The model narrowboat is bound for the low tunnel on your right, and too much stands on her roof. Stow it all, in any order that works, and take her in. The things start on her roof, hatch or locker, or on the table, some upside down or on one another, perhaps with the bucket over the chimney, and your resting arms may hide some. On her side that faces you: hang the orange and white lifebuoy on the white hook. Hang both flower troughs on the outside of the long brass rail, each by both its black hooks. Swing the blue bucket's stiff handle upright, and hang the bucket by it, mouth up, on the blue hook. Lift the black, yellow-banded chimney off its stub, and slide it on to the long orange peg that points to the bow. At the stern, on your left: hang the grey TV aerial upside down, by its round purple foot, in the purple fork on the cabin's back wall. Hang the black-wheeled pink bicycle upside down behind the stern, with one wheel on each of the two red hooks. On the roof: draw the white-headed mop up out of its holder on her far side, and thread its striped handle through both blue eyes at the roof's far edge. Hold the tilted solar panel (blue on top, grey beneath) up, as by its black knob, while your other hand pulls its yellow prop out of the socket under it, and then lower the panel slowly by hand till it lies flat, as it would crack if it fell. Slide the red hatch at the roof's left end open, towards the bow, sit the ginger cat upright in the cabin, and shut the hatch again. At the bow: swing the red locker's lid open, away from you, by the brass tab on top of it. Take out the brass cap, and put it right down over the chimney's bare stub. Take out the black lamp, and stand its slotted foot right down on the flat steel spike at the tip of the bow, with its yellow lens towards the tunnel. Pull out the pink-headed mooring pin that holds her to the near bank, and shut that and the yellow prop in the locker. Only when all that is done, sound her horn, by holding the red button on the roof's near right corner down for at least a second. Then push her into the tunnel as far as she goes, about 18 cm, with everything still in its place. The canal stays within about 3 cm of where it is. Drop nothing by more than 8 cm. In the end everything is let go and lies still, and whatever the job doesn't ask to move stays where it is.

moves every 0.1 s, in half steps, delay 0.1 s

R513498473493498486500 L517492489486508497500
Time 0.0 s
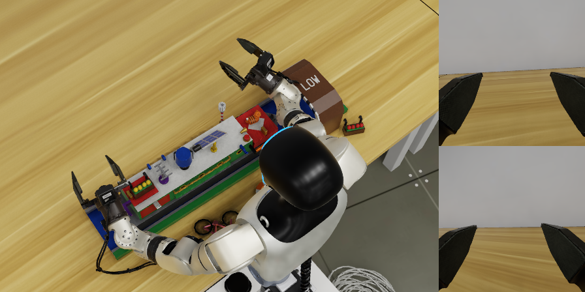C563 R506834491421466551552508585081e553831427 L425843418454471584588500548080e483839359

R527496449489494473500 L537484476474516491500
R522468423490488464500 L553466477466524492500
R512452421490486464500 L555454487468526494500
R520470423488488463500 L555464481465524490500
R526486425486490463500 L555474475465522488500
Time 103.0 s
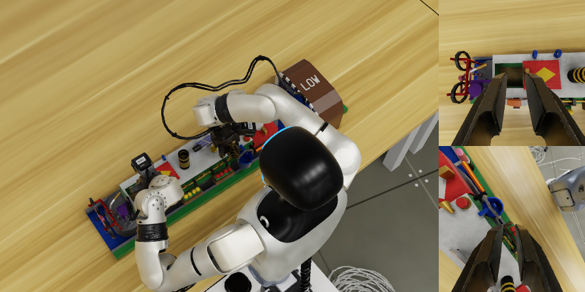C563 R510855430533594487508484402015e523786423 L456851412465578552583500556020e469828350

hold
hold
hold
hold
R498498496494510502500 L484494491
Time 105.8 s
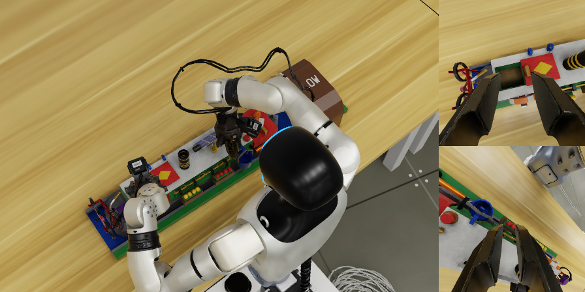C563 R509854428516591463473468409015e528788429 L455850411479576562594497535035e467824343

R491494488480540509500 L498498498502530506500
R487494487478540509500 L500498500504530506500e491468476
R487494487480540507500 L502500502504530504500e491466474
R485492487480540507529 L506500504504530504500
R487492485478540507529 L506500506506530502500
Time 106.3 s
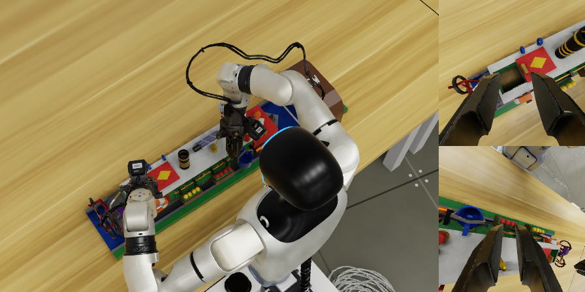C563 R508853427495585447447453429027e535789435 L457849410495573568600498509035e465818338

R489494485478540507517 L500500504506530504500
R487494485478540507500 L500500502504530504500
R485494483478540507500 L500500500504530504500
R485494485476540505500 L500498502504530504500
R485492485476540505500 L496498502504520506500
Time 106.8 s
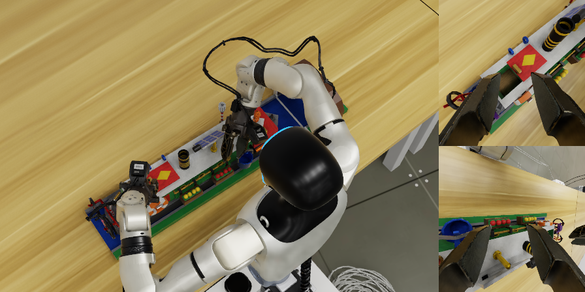C563 R506852424474575440431442457044e542789438 L458849410512571570599498486035e464814336

R485492487478540505500e543504516 L494500502502508504500
R487494485478540505500e549506517 L494500500
R479488481476540507500 L494500500
R475488479476538507500 L494500500
R479492483476540507500 L494500500
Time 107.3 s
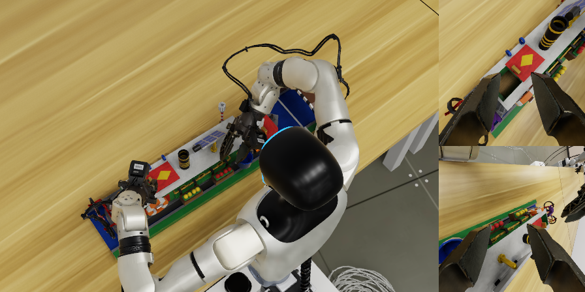C563 R504850422453564440425435490044e551789441 L458849410514570570598498482035e464813336

R483496487476540505500e542516508 L496498500
R483496489476540507500e546522508 L498500500
R477492489476538509500
R475490487476536509500
R475492489476538509500
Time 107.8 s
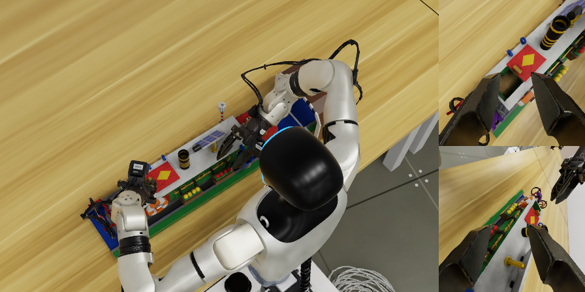C563 R502851421435554447428433520044e559792442 L458849411513570570598499482035e464813336

R478494491476540509500
R480496493476540509500
R480496495476540509500e522526501
R480496495476540509500e520528499
R478494495479540511500
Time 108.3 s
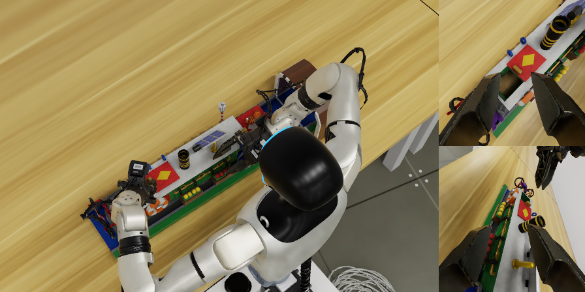C563 R499852420417541463445437554044e563796443 L458849411513570570598499482035e464813336

R478494495479538511500
R480496495479538511500
R480496495477538511500
R480496495477540511500
R480498497476540509500
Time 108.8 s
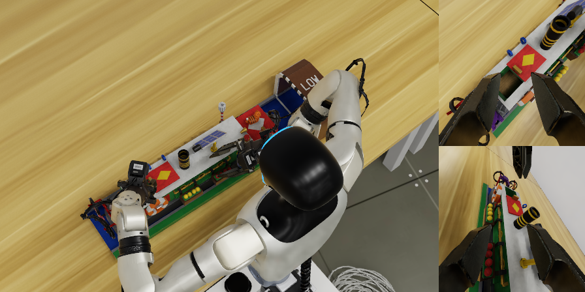C563 R496852420406531485469444577044e564803442 L458849411513570570598499482035e464813336

R482498497478540509500
R482498499479538511500
R482498499477538511500
R482498499477540511500
R482498499477540511500
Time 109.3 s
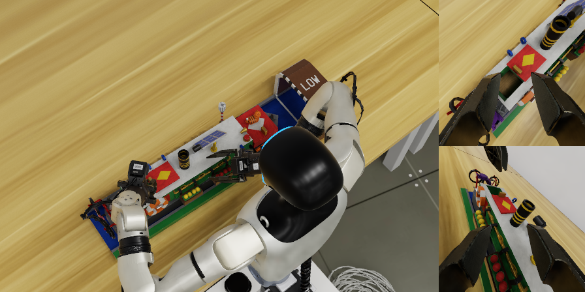C563 R492854420404525509498457590044e561813440 L458849411513570570598499482035e464813336

R484498499479540511500
R484498503479540511500e491552474
R484500505479540511500e491552472
R482498505479540511500
R482496505479540511500
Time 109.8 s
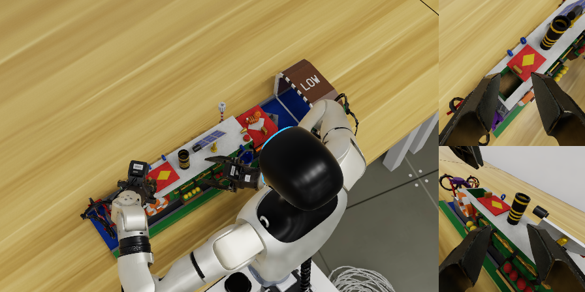C563 R489856420408522532525471592044e558823435 L458849411513570570598499482035e464813336

R484500505479540511500
R486502507478540509500
R486502507479540511500e492548452
R486502507479538511500e495546448
R484498509481538511500
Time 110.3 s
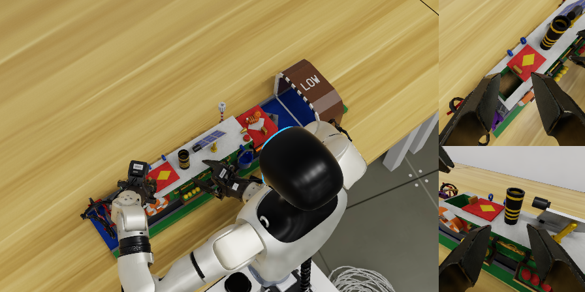C563 R487858421420525555553487584044e553832427 L458849411513570570598499482035e464813336

R477494513485534511500
R479500515484530509500
R479506519488520507500e494520464
R479506519492510504500e501516472
R477500519
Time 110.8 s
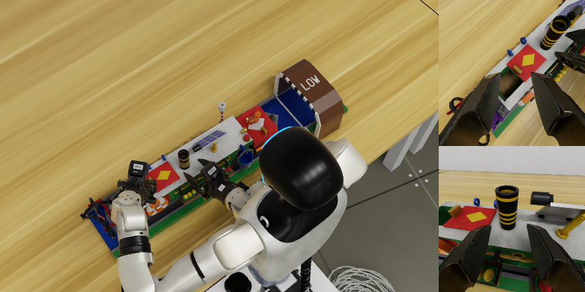C563 R482860425433528569571497571044e550837418 L458849411513570570598499482035e464813336

R479494513
R482496505
R484496503496498504500
R484498503496498504500
R484498501496500504500e497506486
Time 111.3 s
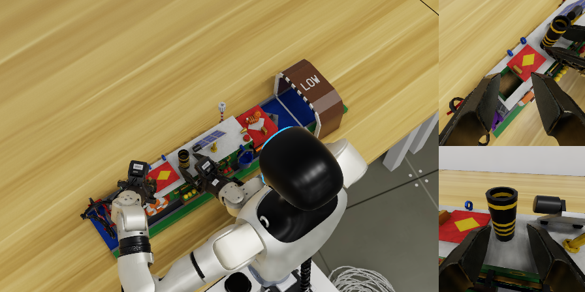C563 R479861429433527569571497570044e550838417 L458849411513570570598499482035e464813336

R484498503496500504500e495506486
R486494499
R492492496
R493490490
R493490490
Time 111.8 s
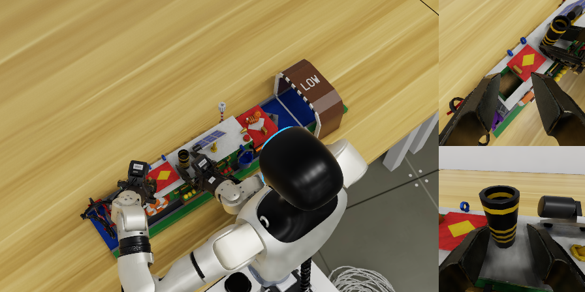C563 R478862430434528569572497570044e549838416 L458849411513570570598499482035e464813336

R493490490
R493490490
R496492492
R498496494
R500498496
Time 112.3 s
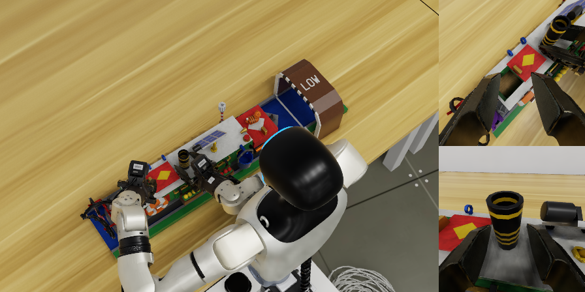C563 R477861430433527569571499570044e549838416 L458849411513570570598499482035e464813336

hold
hold
hold
hold
R500500500500500500472
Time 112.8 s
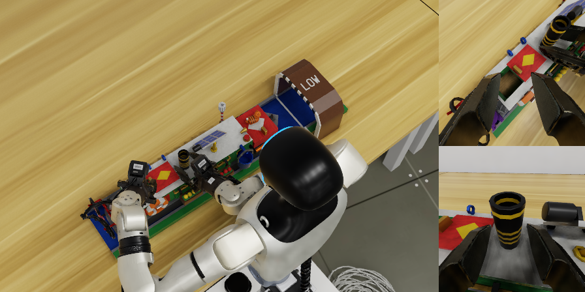C563 R477861429432527569571499570044e549839416 L458849411513570570598499482035e464813336

R500500500500500500472
R500500500500500500484
R500502500500500500491
R500500500500500500491
R500500500500500500491
R496474498
R492448494
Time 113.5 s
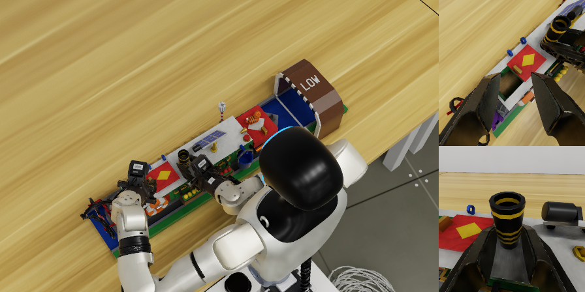C563 R477860429432527568571499571026e547838416 L458849411513570570598499482035e464813336

R478422499500510508490
R468412506501520514490
R489424521495524518490
R518444535487522519490e505508490
R548466540479516517490e544520498
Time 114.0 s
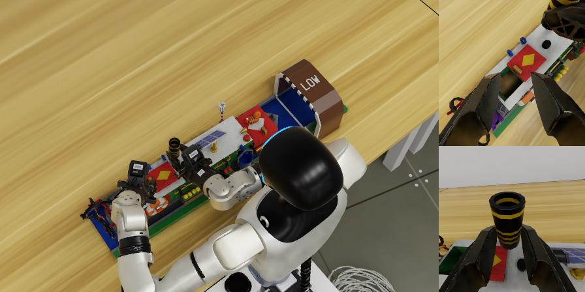C563 R473845430437522574577507563026e543836416 L458849411513570570598499482035e464813336

R562470541479510519490
R554474531485504517490
R551482523479500517490
R557488525477500515490e566512499
R564492529475502515490e572510494
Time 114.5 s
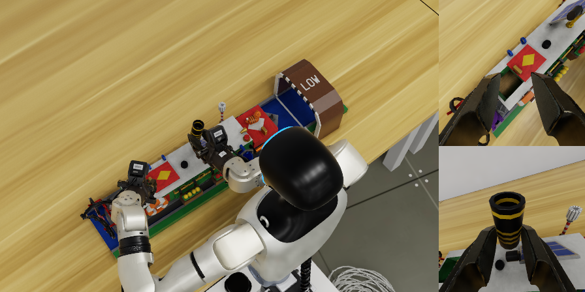C563 R488842439441528575581526553026e557839418 L458849411513570570598499482035e464813336

R562488529477500515490
R564486533477500517490
R562488529477500517490
R561488527475500519490
R564488529475500517490
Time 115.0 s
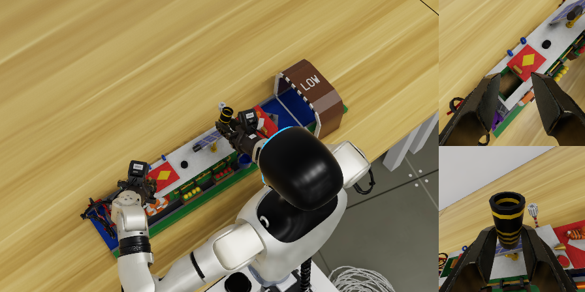C563 R503841446439536571578542546026e575837417 L458849411513570570598499482035e464813336

R564490529475500517490
R562492529473502521490
R566496531471504524490
R549494525479504519490
R543500522479504523490
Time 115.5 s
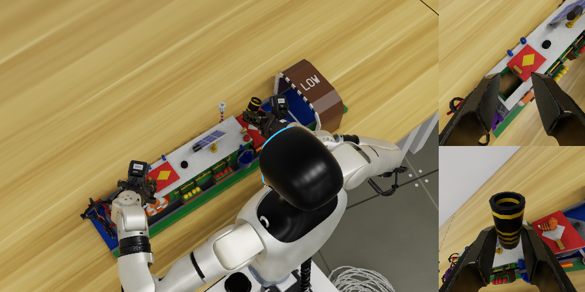C563 R519842452437543565574559533026e592828414 L458849411513570570598499482035e464813336

R545512520477506529490
R551530519474510531490
R543532518476512533490
R535540512476512533490
R532548506476512533490e503518448
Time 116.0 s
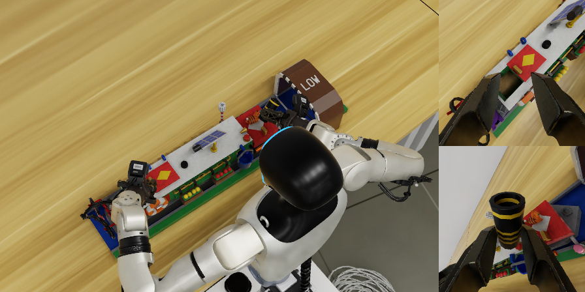C563 R528849454431539561559579516026e600825406 L458849411513570570598499482035e464813336

R528554501476512533490e495528446
R526558497476512533490
R524556497477510529490
R522552495479510525490
R520546493483508521490e484522469
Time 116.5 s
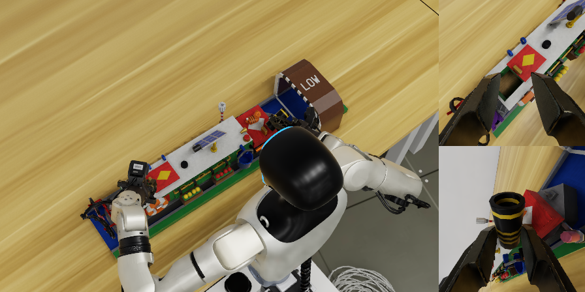C563 R533860454428531562538593497026e598829397 L458849411513570570598499482035e464813336

R514532491487504513490e482520469
R514524495491502511490
R514520497492502508490
R512522497492504508490
R510518497493504510490e483514481
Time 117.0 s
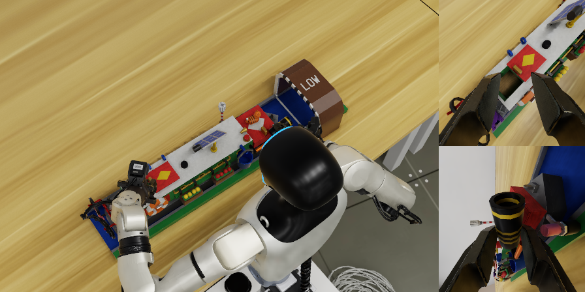C563 R535866453427529562528595489026e595833392 L458849411513570570598499482035e464813336

R510518495492504508490e481516479
R510518495492502506490
R512516499494502506490
R508512498494500506490
R506506498496500504490e487508489
